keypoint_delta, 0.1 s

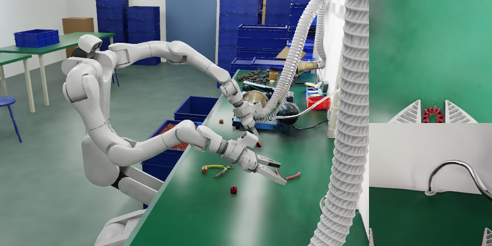R 370 671 1271, 91 42 -6, -8 2 -100, 119. L 396 756 1787, 50 86 3, 8 -1 -100, 24. Base. Camera 805, 0 34 94, 100 0 0

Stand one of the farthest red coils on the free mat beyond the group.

R500500500 L500506500498500504499499495 B500500500
